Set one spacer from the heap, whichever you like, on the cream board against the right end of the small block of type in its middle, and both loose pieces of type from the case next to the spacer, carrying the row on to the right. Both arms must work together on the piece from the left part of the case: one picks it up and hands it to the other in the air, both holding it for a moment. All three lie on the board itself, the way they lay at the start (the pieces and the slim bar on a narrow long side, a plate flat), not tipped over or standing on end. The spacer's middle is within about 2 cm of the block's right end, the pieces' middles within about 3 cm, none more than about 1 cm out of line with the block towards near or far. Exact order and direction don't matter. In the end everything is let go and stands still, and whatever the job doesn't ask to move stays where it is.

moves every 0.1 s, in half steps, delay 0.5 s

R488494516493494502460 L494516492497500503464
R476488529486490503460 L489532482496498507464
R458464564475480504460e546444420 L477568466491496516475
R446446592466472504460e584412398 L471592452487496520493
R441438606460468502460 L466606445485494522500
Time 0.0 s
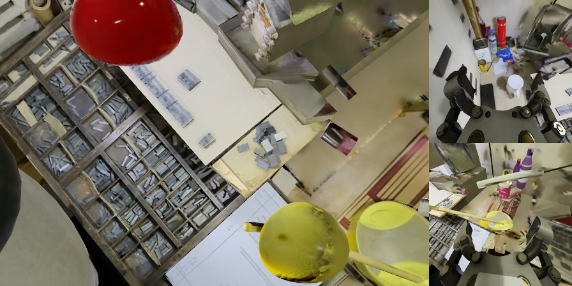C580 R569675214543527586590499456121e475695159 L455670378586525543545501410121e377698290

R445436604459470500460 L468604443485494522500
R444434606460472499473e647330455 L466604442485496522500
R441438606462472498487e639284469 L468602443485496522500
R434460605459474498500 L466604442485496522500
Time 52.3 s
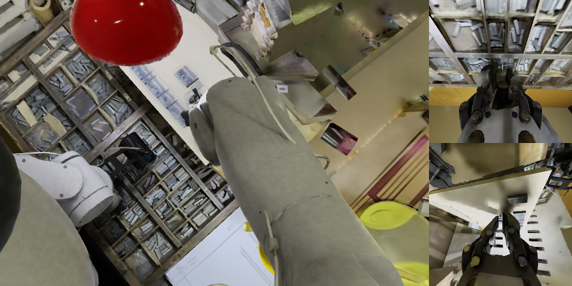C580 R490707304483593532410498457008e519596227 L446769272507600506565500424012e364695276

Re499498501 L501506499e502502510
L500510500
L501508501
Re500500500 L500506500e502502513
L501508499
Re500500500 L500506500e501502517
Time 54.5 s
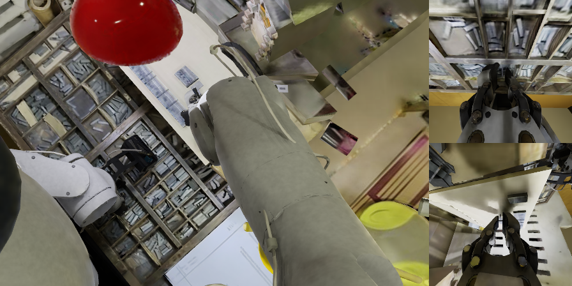C580 R490707304483593532410498457008e519595227 L446774271506600505565500424011e365696281

hold
hold
hold
L500500500500500500495
L500500500500500500495
L500500500500500500495
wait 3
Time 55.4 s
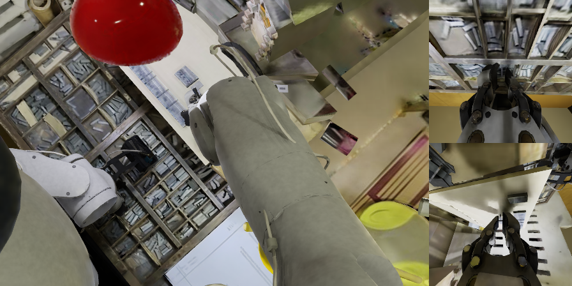C580 R490707304483593532410498457008e519595227 L446774271506600505565500424009e365696282

hold
hold
hold
hold
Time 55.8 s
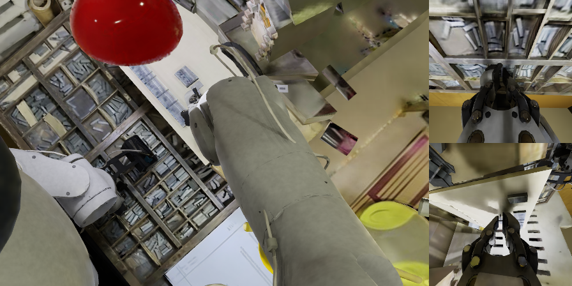C580 R490707304483593532410498457008e519595226 L446774271506600506565500424000e365696282

hold
R500492500 L500496500
R500484500 L500494500
R516454501500502497500 L501486501e496498480
R530432500500504494500 L501480499e493498469
R551406503501508490505 L503474497
R561396499501508490505 L503470500
R565388494502508489500 L506466508e497496468
R565388491504510487500 L509462511e498496458
R557386485502510486500 L504472504
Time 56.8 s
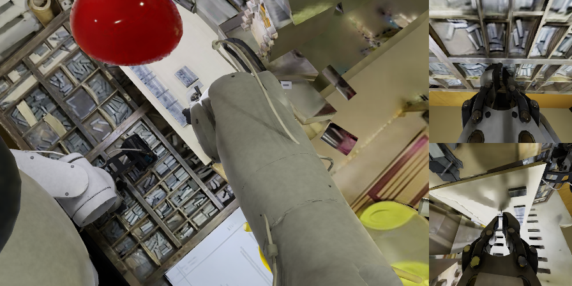C580 R493700304485594532409500458008e518591223 L446772272506600506565500424000e365696280

R553384478501510487500 L504482504
R544394475502508489500 L501492501
R539406476502508491500 L501496501
R523436481503506494500
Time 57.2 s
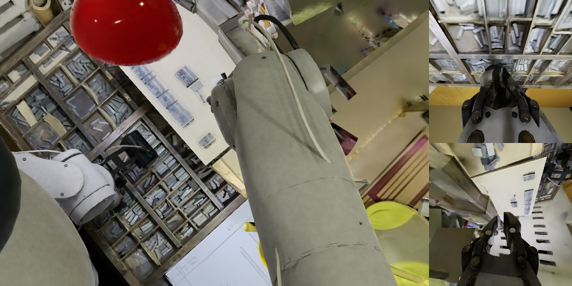C580 R503682302493595531407505463012e515582213 L447766273506600506564501423000e364695276

R515456489503504494500
R505482491
R500494497
hold
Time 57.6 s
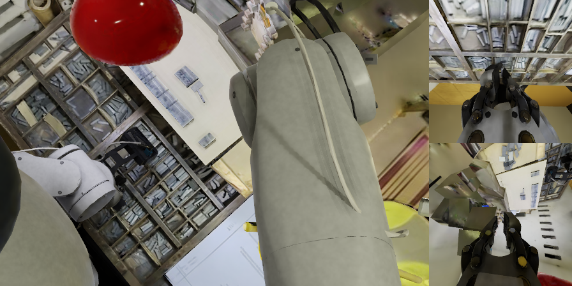C580 R513660296503595531406513469012e511575202 L447763273506600505565500424000e364695274

hold
L489488509494500495500
L478474518490502491500
L459448539483504480500e414464514
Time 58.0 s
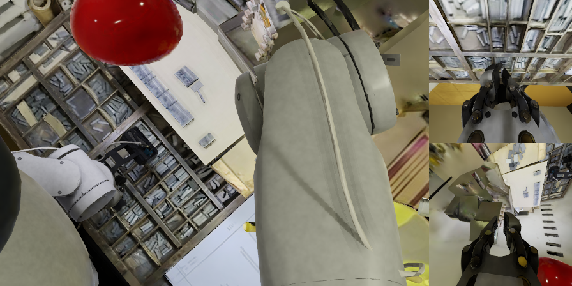C580 R515654295506595532406516471012e509573198 L447763273506600505565500424000e364695274

L451428548477508468500e386442524
L456418552479512464500
L467414548480516463500
L486414539483520463500
L500418533487522464500
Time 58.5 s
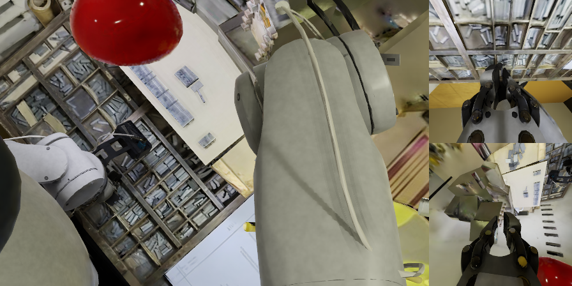C580 R515654295506595532406516471012e509573198 L445759275512599499563491423000e358692276

L519422523491526465500e474470541
L532424518495528463500e489484547
L547428513498532463500
L554432509501532466500
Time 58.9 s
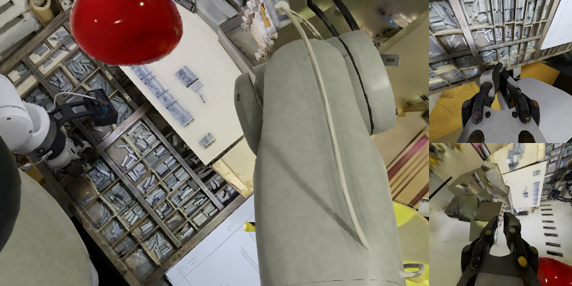C580 R515654295506595532406516471012e509573198 L438742283537590479547462420000e339681282

L565436505506534467500
L572438504506536467500
L578442501509536470500
L582446502511536470500e582526580
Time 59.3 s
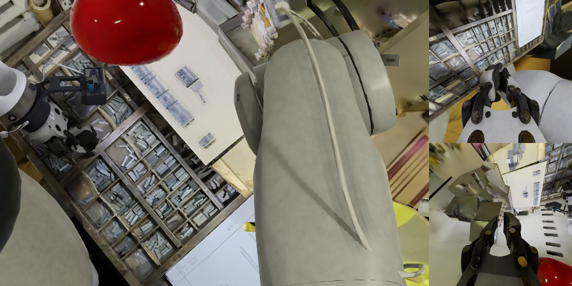C580 R515654295506595532406516471012e509573198 L443725286554576463517447417000e334676290

L586450500514538472500e593520585
L585456505517538475500
L587460509522540476500
L587464512525540479500
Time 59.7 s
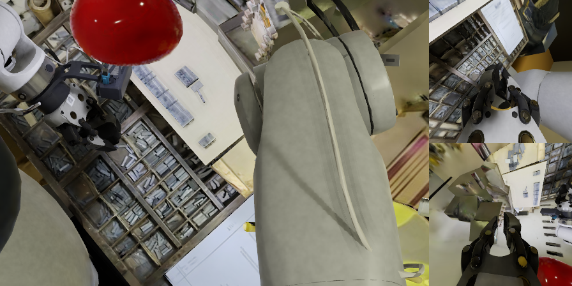C580 R515654295506595532406516471012e509573198 L455712286559564450483450415000e343681301

L582472520528538485500e613470584
L575476528531538487500e609450586
L559490545537536495500
L551496551538534500500
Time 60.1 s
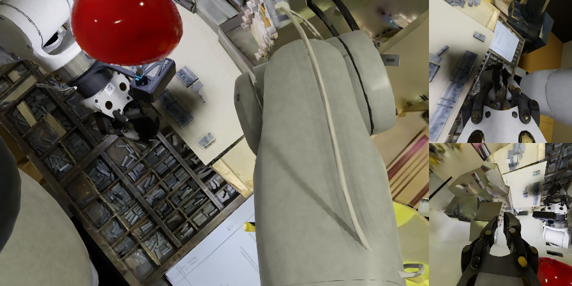C580 R515654295506595532406516471012e509573198 L471703286555559441452465420000e362685315

L535504562540530507500e579428556
L523510570542526511500e565418556
L507520566535516513500
L501524550525510512500
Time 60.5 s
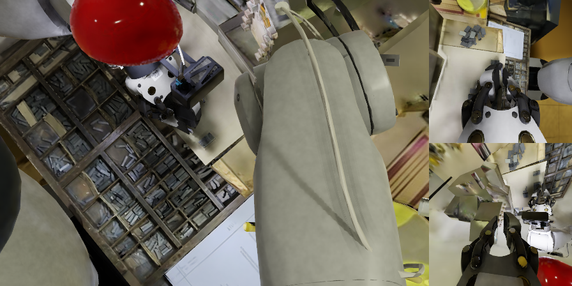C580 R515654295506595532406516471012e509573198 L486698291544566440428487432000e384680330

L498522523510506507500
L502516504e498472517
L500510497e495474517
L496506504
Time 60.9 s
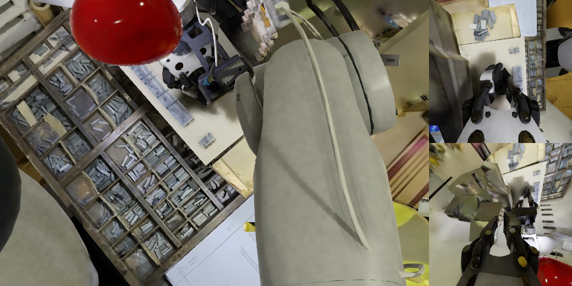C580 R515654295506595532406516471012e509573198 L492700303530583453415500447000e399668339

hold
hold
hold
L501506499
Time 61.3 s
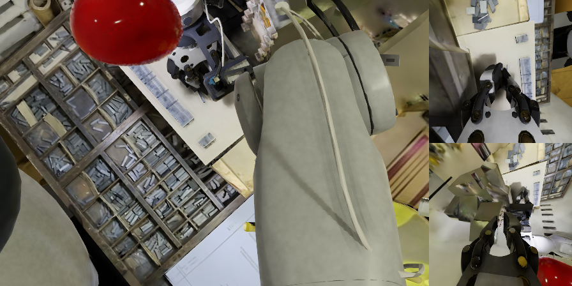C580 R515654295506595532406516471012e509573198 L492704307525587457413500450000e401664342

L503512500
L503514500
L501510499e499472516
L500504497e497462521
L496506507
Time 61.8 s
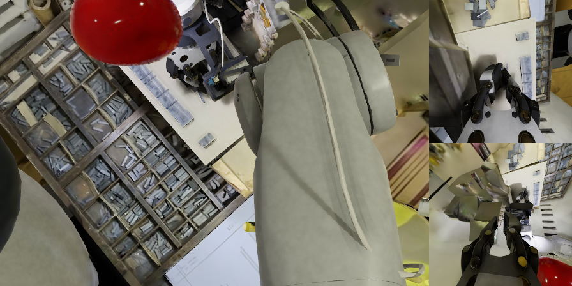C580 R515654295506595532406516471012e509573198 L492704307525587458414500450000e401662343

L499506504
L500506500e499478510
L500506500e499472513
L497506506
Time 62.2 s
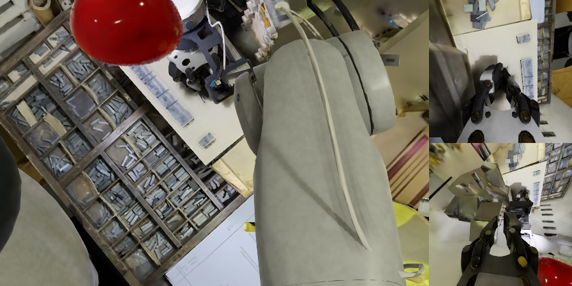C580 R515654295506595532406516471012e509573198 L493706307525587457414500450000e401660343

L499504504
L500504500
L500504500
L500504500e500486506
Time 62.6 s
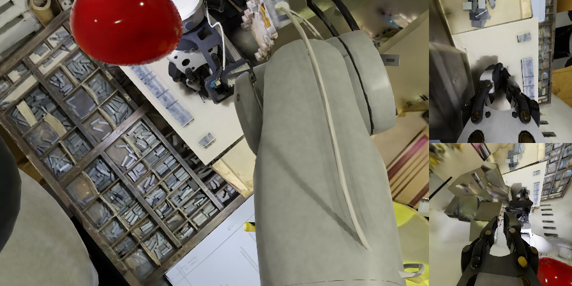C580 R515654295506595532406516471012e509573198 L492707307525587457413500450000e401657345

L500504500e500486506
L499504504
L499504504
L497504503
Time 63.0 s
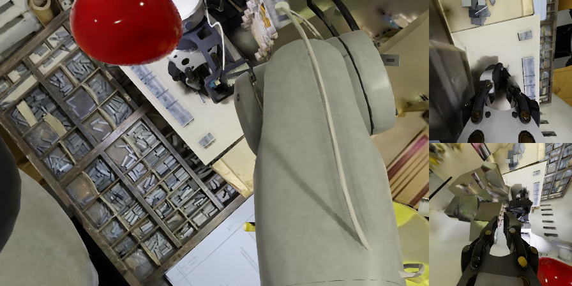C580 R515654295506595532406516471012e509573198 L492707307525587458413500450000e400655346

L497504503
L499504501
L500500500
hold
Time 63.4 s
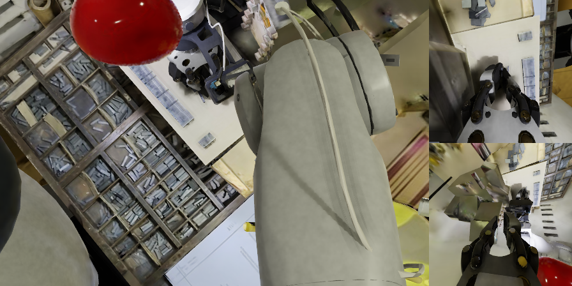C580 R515654295506595532406516471012e509573198 L492707307525587458414500450000e401653347

hold
hold
hold
L500500500500500500508
L500500500500500500508
L500500500500500500507
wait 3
L500494500
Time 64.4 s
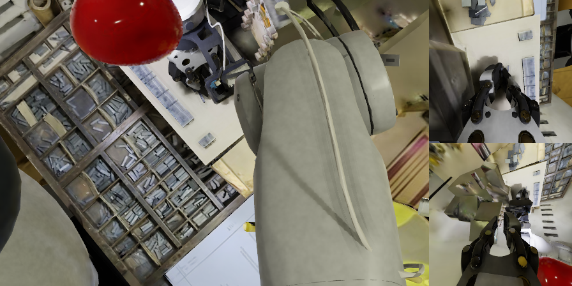C580 R515654295506595532406516471012e509573198 L492707307525587458414500450003e401653347

L500488500
L500478494496500496500
L499472489491500495500
L499472483488500492537
L499478480487500491537
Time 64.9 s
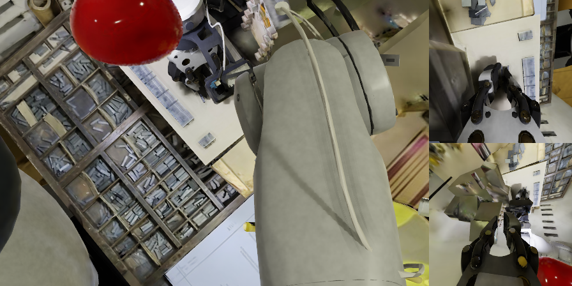C580 R515654295506595532406516471012e509573198 L492707307525587458414500450005e401653347

L498486487490500493525e485492505
L498492493494500497507e490488505
L499496499
hold
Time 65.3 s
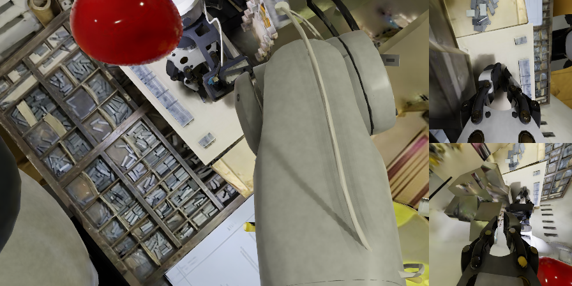C580 R515654295506595532406516471012e509573198 L492703305527585454414500450011e399652348

hold
hold
L500504500503500500479
L499508501504500501479
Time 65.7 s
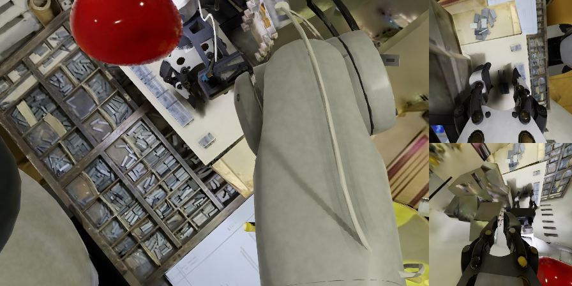C580 R515654295506595532406516471012e509573198 L492700303530581449414500450042e397651348

L499516504507500504486
L500520506510500507500
L500520506510500507500
L500518506510500507500
L502514504507500504500
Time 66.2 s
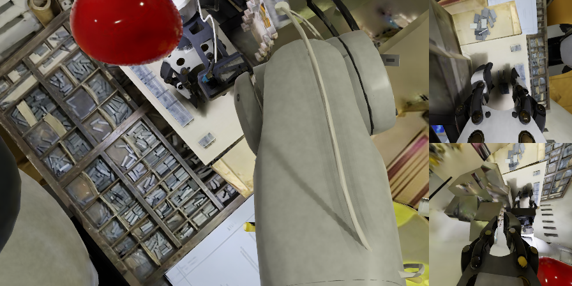C580 R515654295506595532406516471012e509573198 L492700303530581450414501449029e397651348

L501508501506500503500
L500504503e504486504
Le502488504
hold
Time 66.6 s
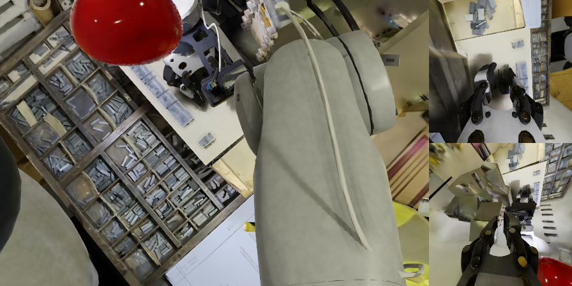C580 R515654295506595532406516471012e509573198 L492704304527586456414500449022e399651348

hold
hold
L500506500
L500512500
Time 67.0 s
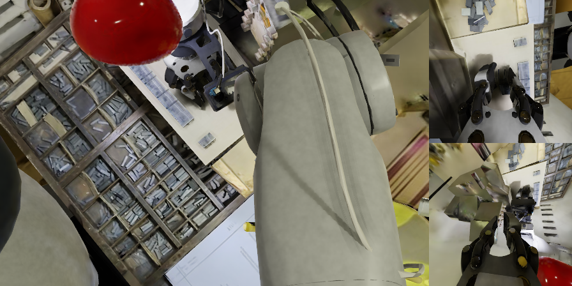C580 R515654295506595532406516471012e509573198 L492705304525587458414501449022e401650348

L500512500
L500508500
L501506499
L500506497
L499504499
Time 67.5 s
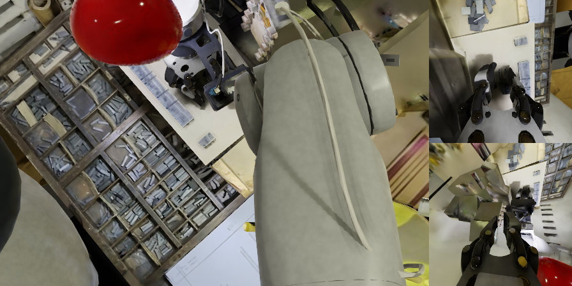C580 R515654295506595532406516471012e509573198 L492706304525588459414501449022e401649348

L499504499e500488503
Le502488504
hold
hold
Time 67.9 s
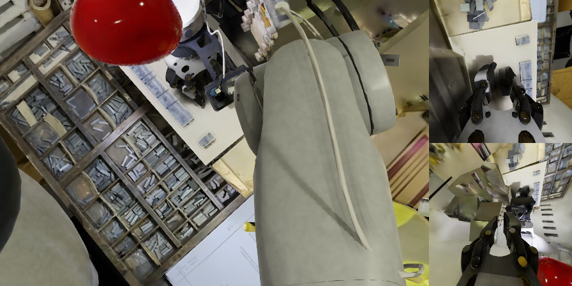C580 R515654295506595532406516471012e509573198 L492707305525588459414501449022e401650348

hold
L501500501500500500494
L503500503500500500494
L503500503499502499492
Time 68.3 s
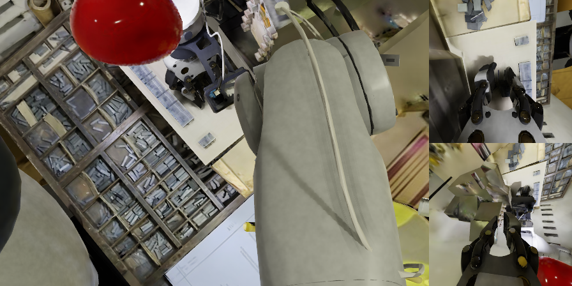C580 R515654295506595532406516471012e509573198 L492708304525588458414500449022e401649348

L503500500499502499494
L501500499500500500494
L501500499
Le503488503
Le503488503
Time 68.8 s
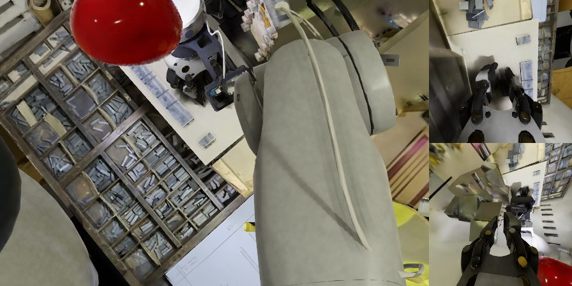C580 R515654295506595532406516471012e509573198 L492708305525587459414501449016e401649348

hold
hold
hold
L499500499
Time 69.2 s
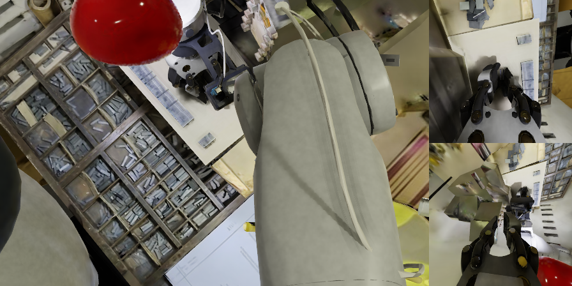C580 R515654295506595532406516471012e509573198 L493708305525587458414501449008e401648349

hold
L497500497
L496500496
L497500497
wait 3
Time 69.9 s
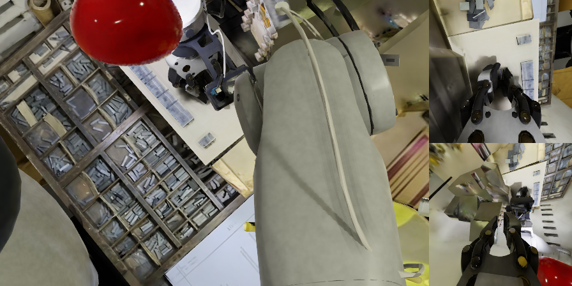C580 R515654295506595532406516471012e509573198 L493708305525587458414501449008e401647349

L500500497500500500508
L500500497500500500508
L500500497500500500505
hold
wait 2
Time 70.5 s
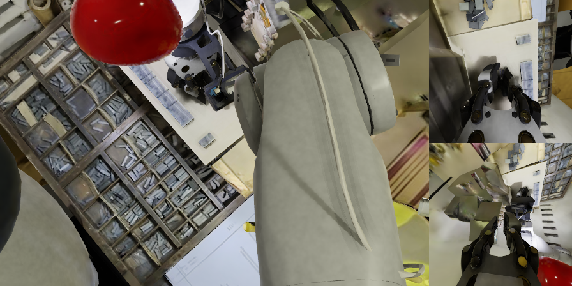C580 R515654295506595532406516471012e509573198 L492708305525587458414501449010e401647349

L499496499
L499490499
L501478499497500497500
L501468499493500496500
L503468497488500492527
L503472494487500491527
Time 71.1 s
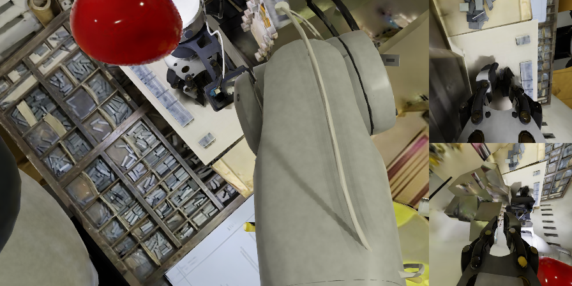C580 R515654295506595532406516471012e509573198 L492708305525587458414501449015e401647349

L498482496490500493518
L500488497494502495500
L500494500
Le497490503
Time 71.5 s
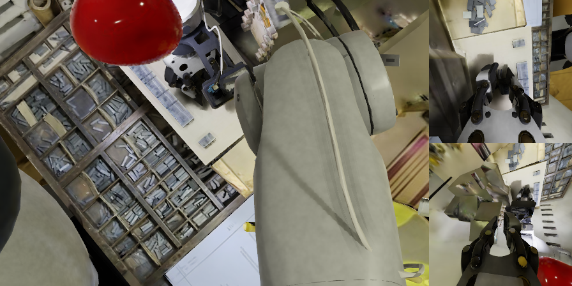C580 R515654295506595532406516471012e509573198 L492704304527585455414500449020e400646349

Le500490503
hold
hold
hold
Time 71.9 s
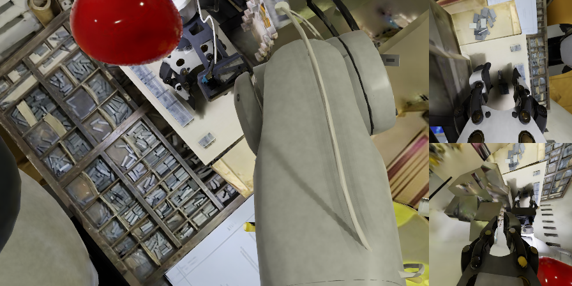C580 R515654295506595532406516471012e509573198 L492700303530581450414501450042e397646350

hold
hold
hold
hold
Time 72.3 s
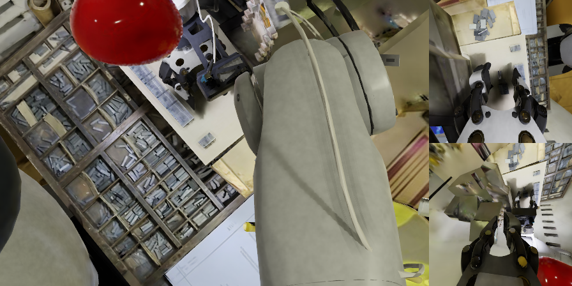C580 R515654295506595532406516471012e509573198 L492700303530581449413501450042e397645350

hold
hold
hold
hold
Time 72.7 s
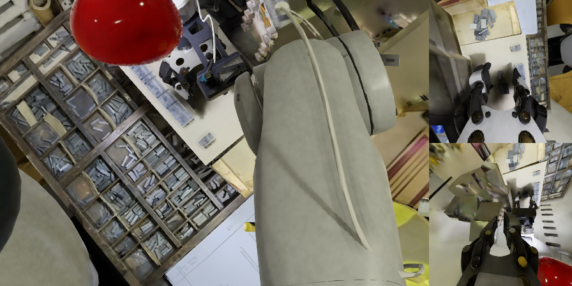C580 R515654295506595532406516471012e509573198 L492700303530581450414501450042e397645350

hold
hold
hold
hold
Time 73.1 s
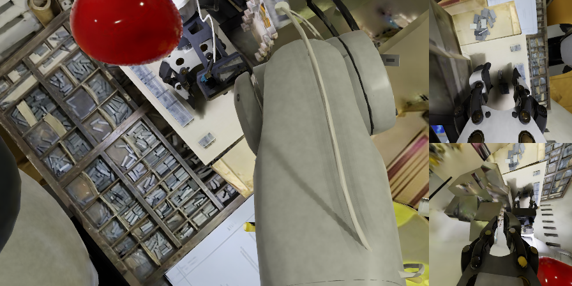C580 R515654295506595532406516471012e509573198 L492700303530581450414501450042e397645350

done
